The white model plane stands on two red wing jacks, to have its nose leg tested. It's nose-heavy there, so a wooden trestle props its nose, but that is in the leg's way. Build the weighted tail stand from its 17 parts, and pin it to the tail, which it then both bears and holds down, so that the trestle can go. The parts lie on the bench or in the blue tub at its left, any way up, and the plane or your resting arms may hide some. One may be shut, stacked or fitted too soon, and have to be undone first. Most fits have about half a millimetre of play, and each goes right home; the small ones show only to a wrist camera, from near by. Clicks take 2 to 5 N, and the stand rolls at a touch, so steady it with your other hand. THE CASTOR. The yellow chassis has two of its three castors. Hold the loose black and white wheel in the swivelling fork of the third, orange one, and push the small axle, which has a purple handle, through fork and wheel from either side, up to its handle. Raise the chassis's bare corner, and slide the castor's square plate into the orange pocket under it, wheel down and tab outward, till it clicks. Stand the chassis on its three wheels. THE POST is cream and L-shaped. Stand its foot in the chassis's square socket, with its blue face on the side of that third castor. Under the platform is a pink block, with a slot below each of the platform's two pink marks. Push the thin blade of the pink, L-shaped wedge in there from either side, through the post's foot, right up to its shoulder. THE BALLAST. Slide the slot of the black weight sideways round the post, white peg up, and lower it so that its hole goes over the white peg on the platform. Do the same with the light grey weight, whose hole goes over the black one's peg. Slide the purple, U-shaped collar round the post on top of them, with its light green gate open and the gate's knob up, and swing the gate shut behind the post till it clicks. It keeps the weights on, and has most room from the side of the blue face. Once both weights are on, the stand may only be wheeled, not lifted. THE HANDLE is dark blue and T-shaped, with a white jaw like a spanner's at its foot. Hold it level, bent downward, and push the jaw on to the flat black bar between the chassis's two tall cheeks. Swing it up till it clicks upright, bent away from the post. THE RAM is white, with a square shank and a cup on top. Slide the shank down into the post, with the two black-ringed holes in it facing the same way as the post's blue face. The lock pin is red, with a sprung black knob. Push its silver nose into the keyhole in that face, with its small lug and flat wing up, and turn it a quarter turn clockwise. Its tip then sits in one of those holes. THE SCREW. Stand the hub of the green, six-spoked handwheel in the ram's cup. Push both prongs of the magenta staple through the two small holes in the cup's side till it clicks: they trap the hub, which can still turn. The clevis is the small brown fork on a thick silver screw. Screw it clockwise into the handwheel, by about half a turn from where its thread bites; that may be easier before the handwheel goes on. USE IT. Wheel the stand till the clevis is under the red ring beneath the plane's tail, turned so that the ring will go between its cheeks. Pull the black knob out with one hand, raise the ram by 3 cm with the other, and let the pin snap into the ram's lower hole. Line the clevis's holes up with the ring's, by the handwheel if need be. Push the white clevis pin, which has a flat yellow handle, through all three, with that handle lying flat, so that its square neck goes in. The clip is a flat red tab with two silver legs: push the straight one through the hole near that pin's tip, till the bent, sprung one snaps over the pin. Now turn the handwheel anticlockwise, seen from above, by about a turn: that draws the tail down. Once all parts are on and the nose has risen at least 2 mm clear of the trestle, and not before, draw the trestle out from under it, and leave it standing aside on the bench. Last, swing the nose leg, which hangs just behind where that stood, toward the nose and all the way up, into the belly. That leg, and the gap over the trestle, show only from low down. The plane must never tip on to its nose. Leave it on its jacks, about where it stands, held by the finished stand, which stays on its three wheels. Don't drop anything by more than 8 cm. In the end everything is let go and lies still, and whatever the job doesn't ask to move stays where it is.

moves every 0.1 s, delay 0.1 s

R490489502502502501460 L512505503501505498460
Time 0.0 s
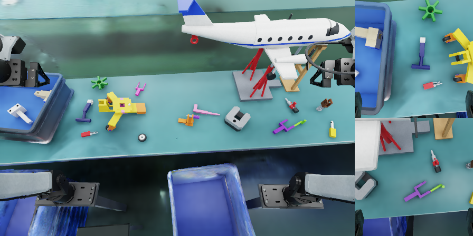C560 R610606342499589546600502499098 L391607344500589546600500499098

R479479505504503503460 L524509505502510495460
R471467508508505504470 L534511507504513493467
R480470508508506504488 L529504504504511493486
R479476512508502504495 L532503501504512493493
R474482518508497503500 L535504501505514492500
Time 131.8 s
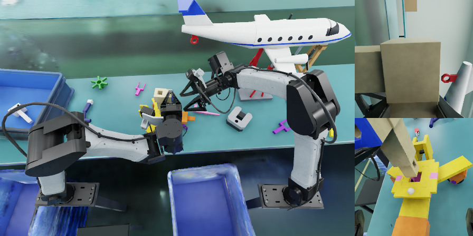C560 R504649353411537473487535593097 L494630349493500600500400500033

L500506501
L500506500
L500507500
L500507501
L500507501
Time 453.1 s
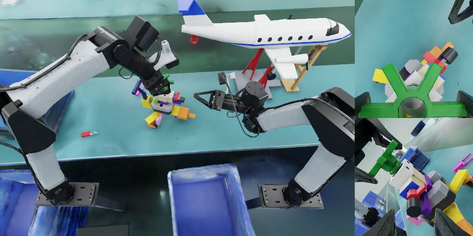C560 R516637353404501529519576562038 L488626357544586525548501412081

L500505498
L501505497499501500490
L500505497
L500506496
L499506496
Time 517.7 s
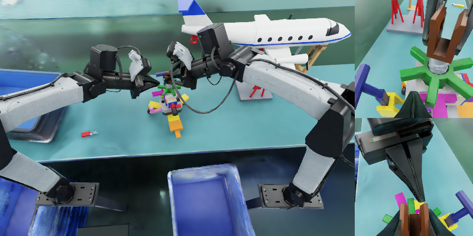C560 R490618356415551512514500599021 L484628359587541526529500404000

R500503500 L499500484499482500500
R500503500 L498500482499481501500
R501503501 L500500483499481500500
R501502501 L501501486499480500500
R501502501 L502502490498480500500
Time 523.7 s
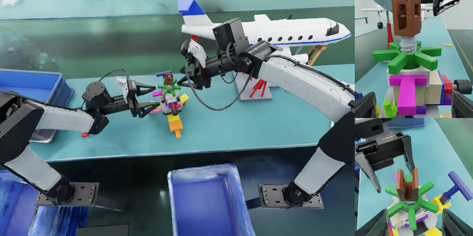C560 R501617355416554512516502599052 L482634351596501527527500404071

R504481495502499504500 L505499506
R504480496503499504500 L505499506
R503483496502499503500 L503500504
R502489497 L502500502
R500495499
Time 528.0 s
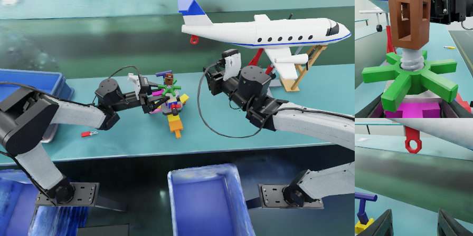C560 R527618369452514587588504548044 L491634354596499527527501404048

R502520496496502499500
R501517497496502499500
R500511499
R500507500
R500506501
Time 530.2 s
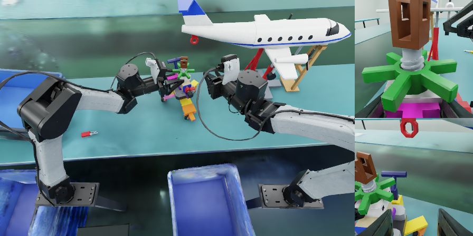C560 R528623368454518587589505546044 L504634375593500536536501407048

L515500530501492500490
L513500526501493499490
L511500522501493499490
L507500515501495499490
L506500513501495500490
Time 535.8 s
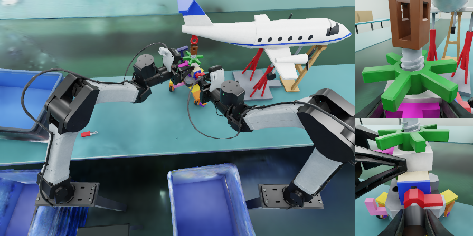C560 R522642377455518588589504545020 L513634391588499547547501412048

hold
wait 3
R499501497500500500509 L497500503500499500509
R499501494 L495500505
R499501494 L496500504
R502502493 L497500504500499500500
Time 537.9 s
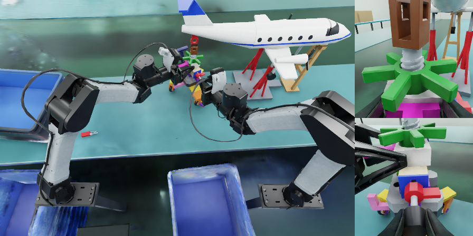C560 R524642375455517587589504545020 L513634391588499547547501412048

R500503498 L493499509501496500500
R500503499 L493500509500496500500
R500503499 L494499508500496500500
R500502499 L494499508500497500500
R500503499 L494499507501497500500
R500502499 L495499507501497500500
R500502499 L495499507500497500500
R500502499 L495499507500497500500
R500502499 L495499507501497500500
R500502500 L495499507501497500500
R500502500 L495499506500497500500
R500502499 L496499506
R500502500 L495500506500497500500
L495499506501497500500
L495499506500497500500
L496499506
L496499506
R501501501 L498497503501498500500
R501500503 L501495500501500499500
R502500504 L503494498
R502500504 L503494498
R502499504 L502491498502500498500
R502499504 L502488498503500498500
R502499504 L502488498503500498500
R502499504 L502485498504500497500
R502499504 L502482498505500496500
R500498503 L502482498505500496500
R499498502 L502482498504500497500
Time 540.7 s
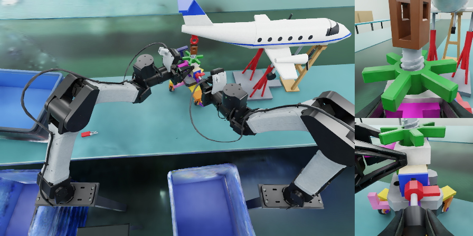C560 R524642374455517587589505545020 L513634391588499547547501412048

R499498502 L502484498504500497500
R499498502 L502484497504501497500
R499499501 L503484497504501497500
R500499501 L503484497504501497500
L503485497504501497500
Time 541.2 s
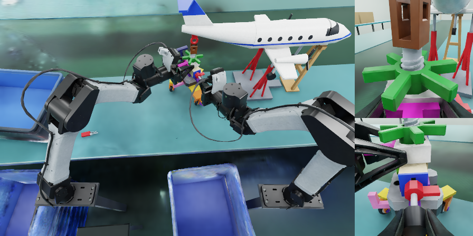C560 R523642374455518587589505545020 L513633391588498548548501412048

L503485497503501497500
L503489497
L503490497
L503490498
L503491498
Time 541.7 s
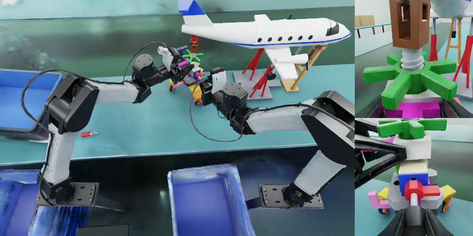C560 R523642374454518587589505546020 L513632391588496548548502412048

L503491498
L503491498
L502492498
L502492498
L502492498
L502493498
L502493498
L501495498
L501498497
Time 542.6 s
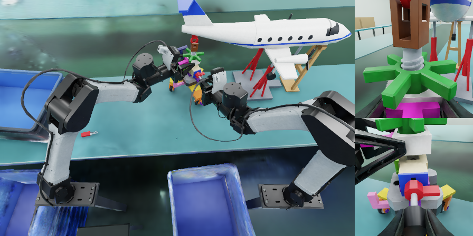C560 R524642375455518587589505545020 L513630391588494548548502412048

L500499497
L500499497
L500500498
L500500497
L500500497
L500500498
L500501498
L501502498
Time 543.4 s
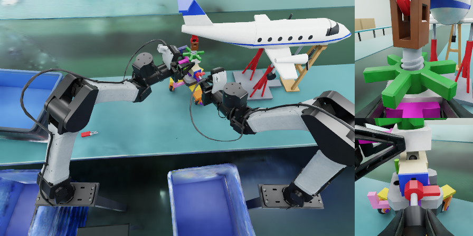C560 R524642375455518587589505545020 L513629391588494548548502412048

L501503498
L501504498
L501504498
R499500502500501500490 L501504498500501501490
R498500504 L501504498
R498500504500501500514 L501504498
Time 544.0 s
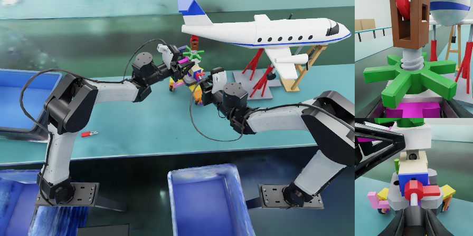C560 R524642375455518587589505545020 L513629391588493548548502412048

R498500503 L501504498
R499499502 L501504498
R499497503501500501491 L502504497
R499496503501500501491 L503504495
R498496502502500501495 L503504495
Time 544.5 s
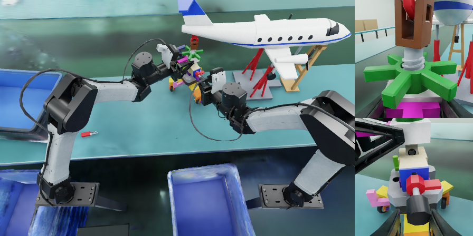C560 R524644375455519587589504545026 L513629392587493549549503413048

R498496502 L503504495
R498496502 L503504495
R499496501 L503504495
R499496501501500501516 L503504496
R499497500501500501516 L503504496
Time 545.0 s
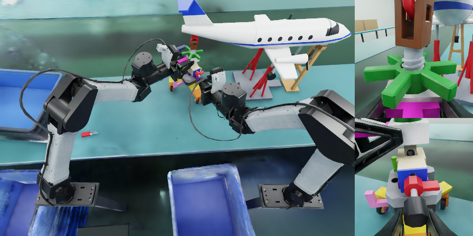C560 R524643376456518588590504544028 L513629392587493549549504413048

R499498500500500501507 L502504497
L502504497
L502504497
L502504498
L502503498
L502503498
R504498490 L500501499
R508496480500499500500 L497498501
R510487476499499499500 L497497501
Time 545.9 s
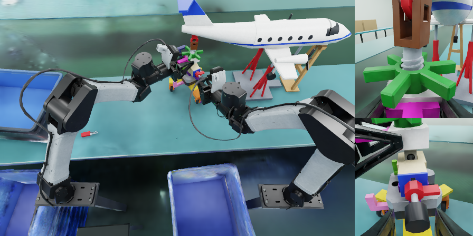C560 R524643375455518588589505544039 L513629392587493548549504413048

R510478475 L498496501
R508467481501500500500 L498495501
R507468486 L498495502
R506475490 L497495502
R503475493 L497494502
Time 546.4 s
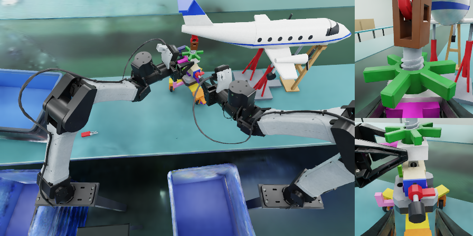C560 R526635369455521587589504546039 L513629391588494547547503412048

R501473495504500501500 L497494502
R500470496505500502500 L497494503
R501472497505500502500 L498493503
R501475497504500502500 L498494503
R500477497504500502500 L498493503
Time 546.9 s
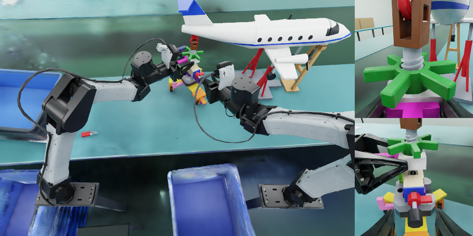C560 R527630369455521587589503546039 L513629391588495547547503412048

R500477497504500502500 L498494503
R501477496504500501500 L498494503
R501478496504500501500 L498493503
R501480496504500502500 L498493502
R500484497503501502500 L499494502
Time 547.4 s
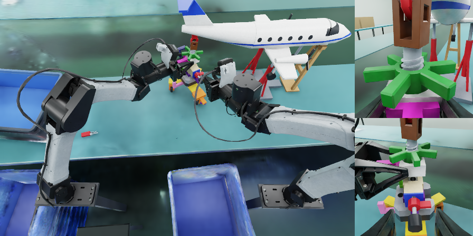C560 R527627369455519587589503546039 L512629391588495547547502412048

R500486497503501501500 L500494501
R501486497503501501500 L500494501
R501487497 L500494501
R501489497 L500494500
R500492498 L500494500
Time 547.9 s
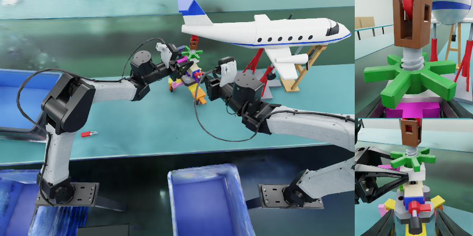C560 R527624368455518588589503545039 L512629391588495547547502412048

R500497499 L500495500
L500495500
L501496500
L501497500
hold
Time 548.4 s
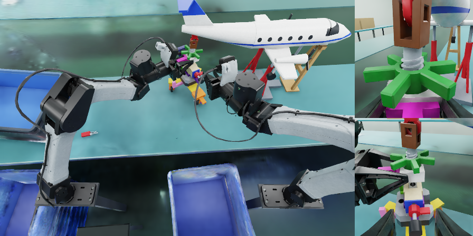C560 R527623368455516588589503545039 L512627391588494547547503412048

L501505501
L501504501
L501504501
L501504501
L501504501
R514505497495499496511 L503504499
R528510494491499492511 L504504498
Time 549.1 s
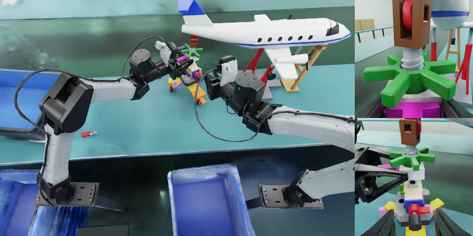C560 R527624367456518588589502545042 L512626391588494547547503412048

R535508493490499491505 L505504497
R540508492491499492500 L504504497
R539513489490499492500 L504504497
R540515486489499493500 L503504498
R531518488491499494500 L503504498
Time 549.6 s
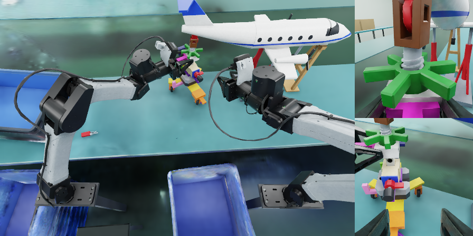C560 R542624364461534585590497543049 L512626391588494547547503412048

R529520485490499495500 L503504498
R531524481488499494500 L503504498
R537524478487499494500 L503504498
R529519483491499496500 L503504498
R526519480491499497500 L502504497
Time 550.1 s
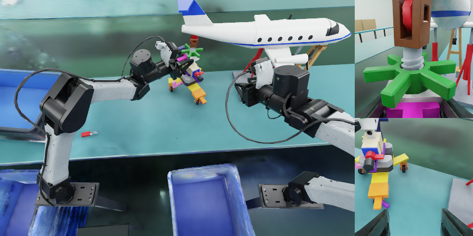C560 R557625357466547581591495541049 L512626391587494548548503413048

R528523476488499497500 L502504498
R533523473487500497500 L502504498
R524518479490499499500 L501504498
R526519486492501500500 L501504498
R532524490491504501500 L501504498
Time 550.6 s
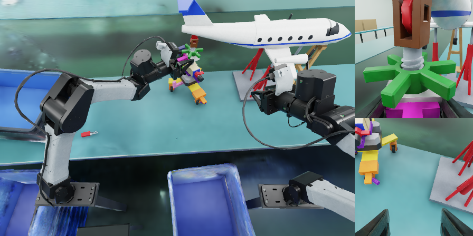C560 R569626349470555577592496539049 L512626391587494549549503413048

R538526490490506501500 L501504498
R538525495491506502500 L501504498
R537524500493506503500 L501504498
R537526503493507503500 L501504498
R524525501493504503500 L501504499
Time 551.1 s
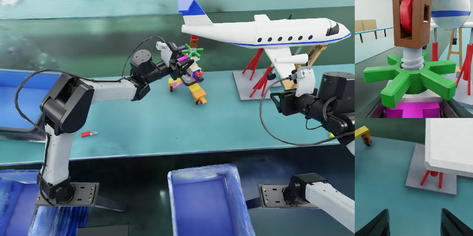C560 R587629348480559578597499525049 L512626391587494548549503413048

R524522504496504504500 L500504500
R529521507498505504500 L500503500
R537521509498507504500 L499504501
R526522506497504504500 L499503501
R526524504497503504500 L500503501
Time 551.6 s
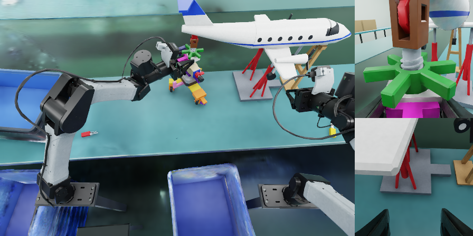C560 R602629351489556582599500513049 L513626391587493548548503413048

R530527503497504504500 L500503501
R537528503498506504500 L499503501
R525527501497503504500 L500503501
R523532498497503505500 L500503501
R526535497497503505500 L499503501
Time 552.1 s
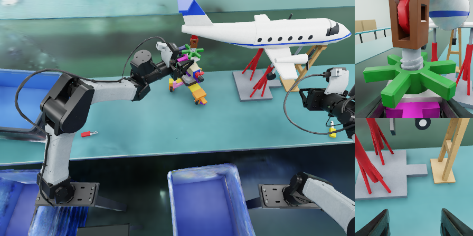C560 R616632354498553585600501502049 L513626391587493548548503413048

R533541495497505506500 L500503501
R522537494496503506500 L500503501
R519538491497502506500 L500502500
R522539490498502506500 L500503500
R527545487497503506500 L500503501
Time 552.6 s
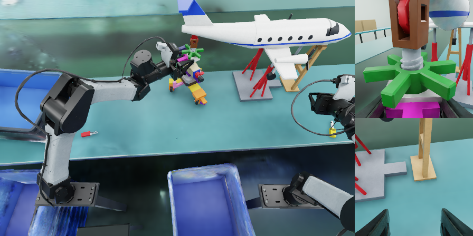C560 R630639354505551586600502493049 L513626391587493548548503413048

R516540488496501506500 L500503500
R515537486499501505500 L500502500
R519535483502502503500 L500502500
R524541478501504504500 L500502500
R513538481499501505500 L500502500
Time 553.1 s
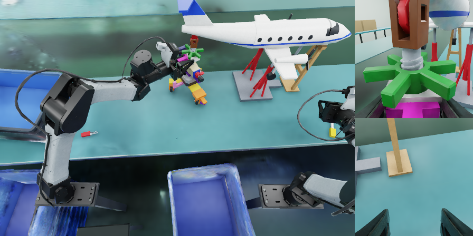C560 R643648350513547587599500485049 L513626391587493548548504413048

R511534478501501504500 L500502500
R513532474503502502500 L500502500
R517536469503504502500 L500502500
R508534475501502504500 L500502500
R503532472501502504500 L500502500
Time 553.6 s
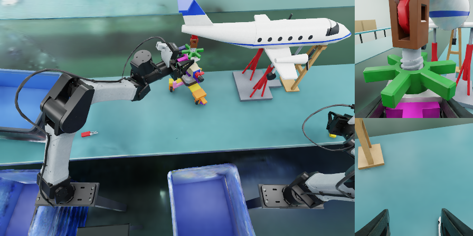C560 R654655342524541588597497476049 L513626391587493548548503413048

R502530467502503502500 L500502500
R504533462503504502500
R499531468502503503500
R493530473501502505500
R489527477501501505500
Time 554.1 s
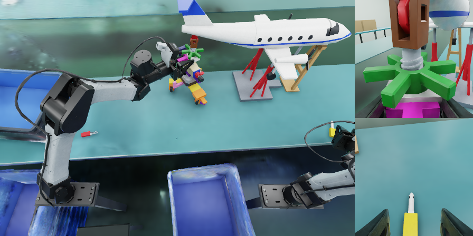C560 R661661330535535587594492466049 L513626391587493548548503413048

R489526478501502506500
R488525481501501507500
R487521487501500507500
R486519495500499507500
R486518500500498508500
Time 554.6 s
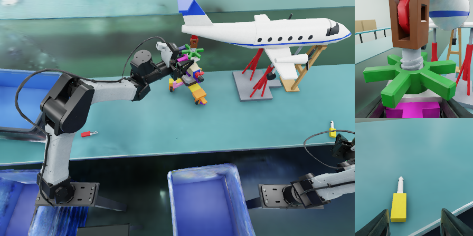C560 R663666324539533586592492461049 L513626391587493548548503413048

R487519502500498509500
R488519503499499509500
R488518505499499509500
R491516505500500508500
R493515502500500508500
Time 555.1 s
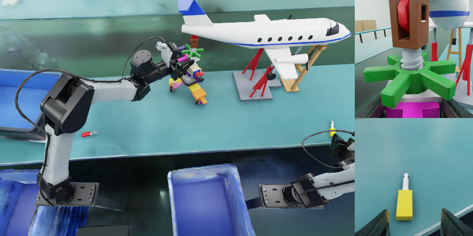C560 R661669325537535586593494463049 L513626391587493548548503413048

R493513499500501508500
R493510498500501506500
R494510498500500506500
R493510499500500506500
R493510499500500506500
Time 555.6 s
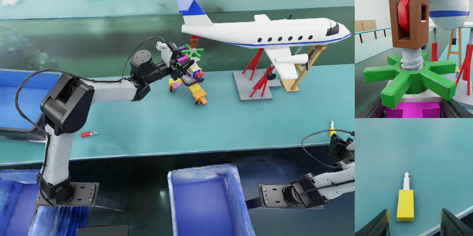C560 R661670326537535586593495463049 L513626391587493548548503413048

R493508499500500505500
R494505499500500504500
R494504499
R495503499
R496503499
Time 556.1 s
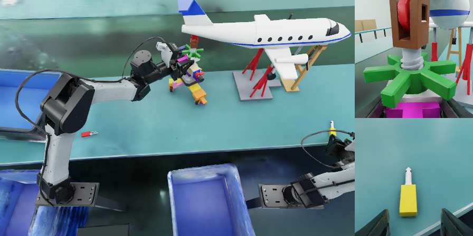C560 R660672325536537586592499462049 L513627391587494548548503413048

R497501500
R498501500
hold
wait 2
R499502504500498499500
R500504507
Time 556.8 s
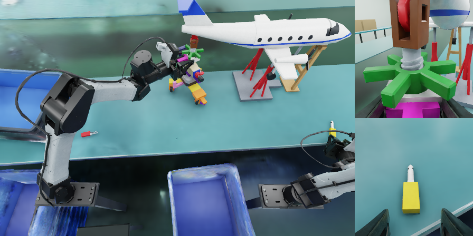C560 R660672325535537586593500462049 L513627391587494548548503413048

R502506509
R505505510
R509505509
R512503509
R515501507500503498500
